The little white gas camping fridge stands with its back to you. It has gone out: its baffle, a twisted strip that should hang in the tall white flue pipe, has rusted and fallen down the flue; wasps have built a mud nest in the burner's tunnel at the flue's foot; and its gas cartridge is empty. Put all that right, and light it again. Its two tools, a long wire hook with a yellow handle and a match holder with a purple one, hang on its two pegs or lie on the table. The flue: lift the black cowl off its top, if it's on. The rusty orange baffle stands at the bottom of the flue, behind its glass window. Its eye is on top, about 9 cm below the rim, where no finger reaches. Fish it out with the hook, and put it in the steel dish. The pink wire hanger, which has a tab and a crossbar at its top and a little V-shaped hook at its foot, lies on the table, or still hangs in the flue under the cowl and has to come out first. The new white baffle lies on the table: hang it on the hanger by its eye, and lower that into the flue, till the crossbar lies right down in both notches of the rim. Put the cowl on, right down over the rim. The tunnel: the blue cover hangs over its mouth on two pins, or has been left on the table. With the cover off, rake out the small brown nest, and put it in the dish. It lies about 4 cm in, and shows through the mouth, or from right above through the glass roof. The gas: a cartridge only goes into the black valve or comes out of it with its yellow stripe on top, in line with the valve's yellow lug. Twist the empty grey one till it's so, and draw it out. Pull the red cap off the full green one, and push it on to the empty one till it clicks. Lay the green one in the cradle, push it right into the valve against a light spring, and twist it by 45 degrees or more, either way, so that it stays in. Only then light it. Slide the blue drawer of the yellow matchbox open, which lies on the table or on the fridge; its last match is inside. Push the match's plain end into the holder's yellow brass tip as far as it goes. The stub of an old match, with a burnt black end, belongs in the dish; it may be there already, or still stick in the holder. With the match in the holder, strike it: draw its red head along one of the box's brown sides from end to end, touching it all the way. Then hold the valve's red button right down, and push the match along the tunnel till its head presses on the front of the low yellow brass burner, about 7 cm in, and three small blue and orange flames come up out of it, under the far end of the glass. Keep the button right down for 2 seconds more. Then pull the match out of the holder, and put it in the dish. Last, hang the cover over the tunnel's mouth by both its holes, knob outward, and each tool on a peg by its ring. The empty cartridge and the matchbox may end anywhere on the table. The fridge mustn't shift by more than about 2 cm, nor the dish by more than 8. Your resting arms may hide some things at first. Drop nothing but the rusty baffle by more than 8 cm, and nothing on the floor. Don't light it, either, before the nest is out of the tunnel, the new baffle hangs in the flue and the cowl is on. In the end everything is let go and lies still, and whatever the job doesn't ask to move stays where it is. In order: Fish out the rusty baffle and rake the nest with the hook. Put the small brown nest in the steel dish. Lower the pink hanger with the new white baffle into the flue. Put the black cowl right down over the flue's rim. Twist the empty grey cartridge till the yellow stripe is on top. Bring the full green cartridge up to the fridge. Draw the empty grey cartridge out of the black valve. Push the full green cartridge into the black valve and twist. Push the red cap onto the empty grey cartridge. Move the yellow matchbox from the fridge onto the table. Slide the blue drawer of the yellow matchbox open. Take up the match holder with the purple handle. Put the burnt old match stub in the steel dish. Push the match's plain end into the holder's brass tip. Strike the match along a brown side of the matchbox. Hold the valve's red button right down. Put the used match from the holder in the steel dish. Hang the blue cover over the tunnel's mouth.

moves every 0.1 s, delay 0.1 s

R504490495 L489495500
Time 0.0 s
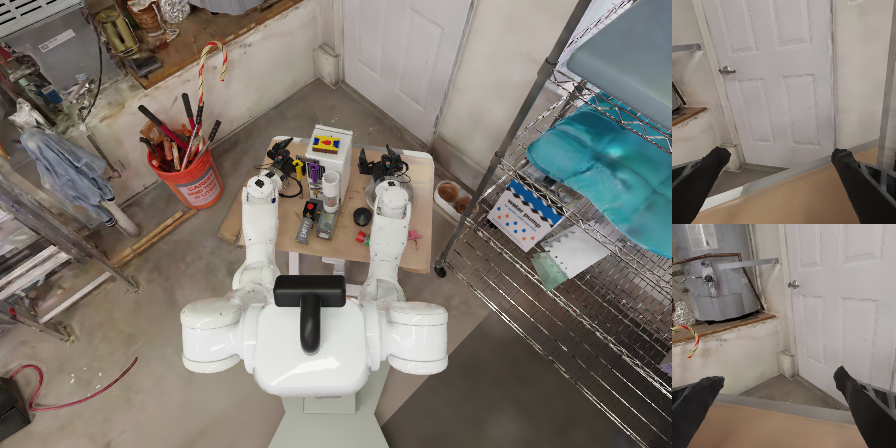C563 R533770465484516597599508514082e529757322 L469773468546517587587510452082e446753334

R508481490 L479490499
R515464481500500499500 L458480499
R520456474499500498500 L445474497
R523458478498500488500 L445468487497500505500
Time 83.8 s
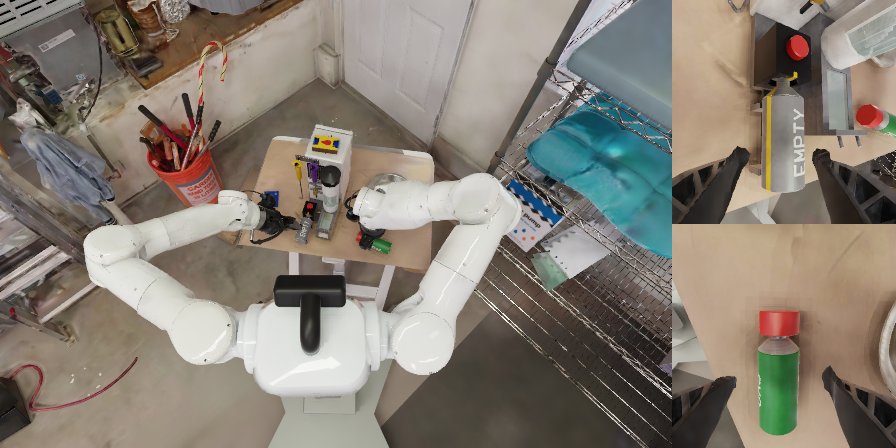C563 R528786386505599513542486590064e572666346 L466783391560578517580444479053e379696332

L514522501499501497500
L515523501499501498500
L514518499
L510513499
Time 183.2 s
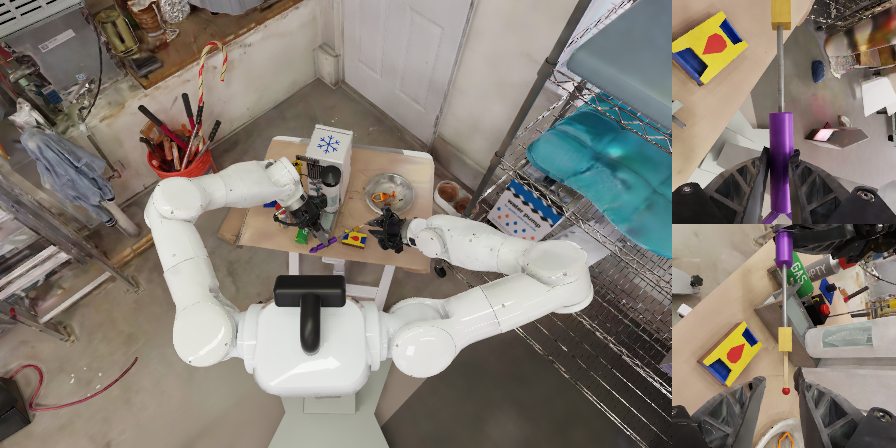C563 R522769386438567542466430563020e603673313 L491772372550573453534433434016e410685356

L497503498
L498503498
L498503498
L498503497
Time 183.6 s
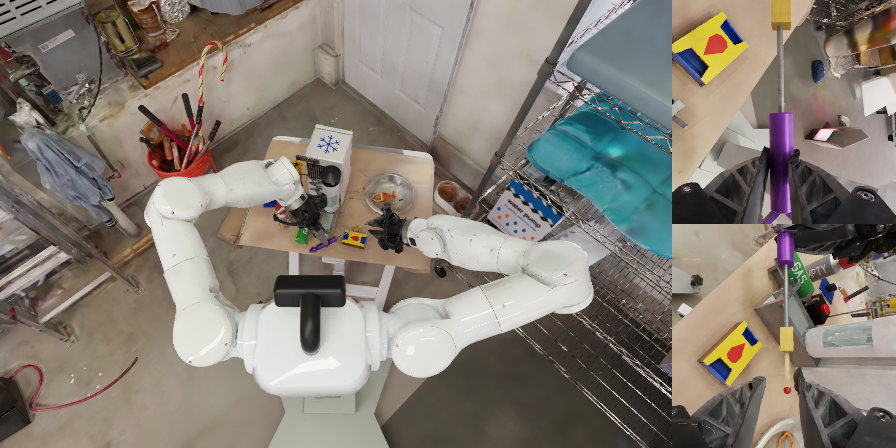C563 R523769386438567542466430562020e603673312 L491772372550572453534433434016e410685356

L498503497
L498503497
L498503497
L498503497
L498503498
L498502499
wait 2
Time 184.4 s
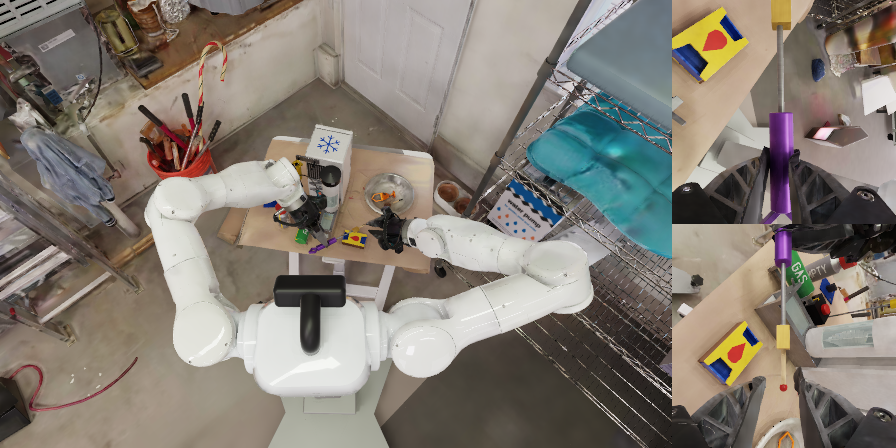C563 R523769386438567542466430562020e603673313 L491773371550573452534433434016e410685356

hold
R495505504
R491509507
R491514507499499500500
R492515505
R495510502499500499481
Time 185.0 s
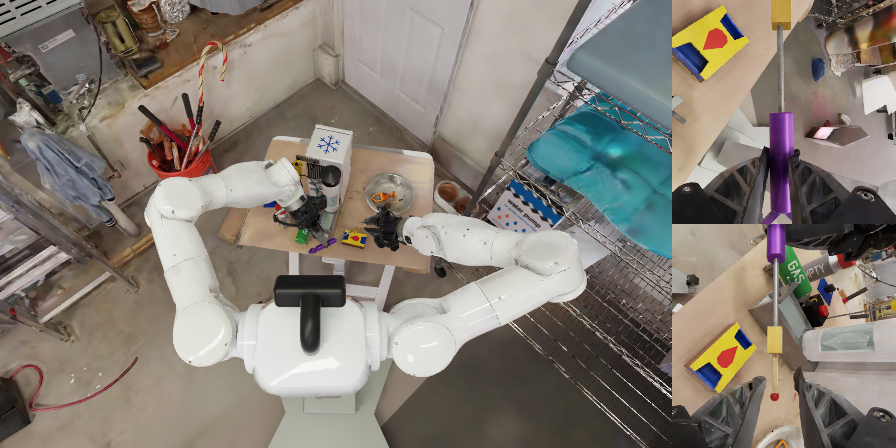C563 R519771389437566542466429562020e600673318 L490773371549573452534433434016e410685356

R499506499499500499481
R499501500500500500492
hold
hold
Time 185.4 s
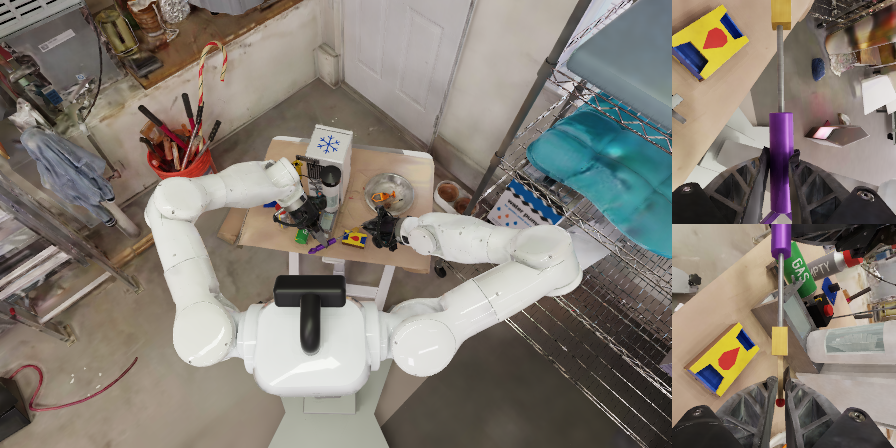C563 R519773389438567541465430562003e599674321 L490773371549573452534433434016e410685356

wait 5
R504500502
R507500504
R511500506
R514500508
R516500510
